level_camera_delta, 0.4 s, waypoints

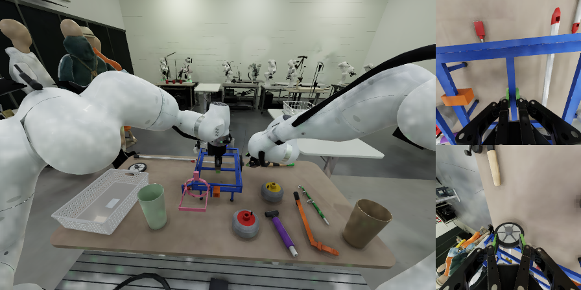R 167 470 715, -28 83 49, -4 50 -87, 50. L 9 498 662, -1 100 6, 4 -6 100, 15. Camera 571, 1 47 88, 100 -1 0

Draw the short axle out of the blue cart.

R491527518500500500499 L500500500500500500485
